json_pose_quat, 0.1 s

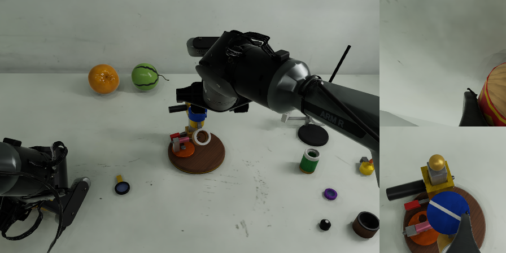R 493 -35 152, 62 -4 -78, -2 -100 4, 46. L 375 334 32, 39 56 -74, -92 31 -24, 41. Camera 18 28 527, 74 -2 -67, -1 -100 1
{"right": {"position": [0.493, -0.035, 0.152], "rotation": [0.022, 0.945, -0.003, 0.327], "gripper": 0.046}, "left": {"position": [0.375, 0.334, 0.032], "rotation": [0.347, -0.576, 0.733, 0.107], "gripper": 0.041}}

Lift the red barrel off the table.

{"right": {"position": [0.477, -0.070, 0.152], "rotation": [0.024, 0.955, 0.035, 0.292], "gripper": 0.041}, "left": {"position": [0.374, 0.318, 0.046], "rotation": [0.333, -0.598, 0.725, 0.082], "gripper": 0.000}}
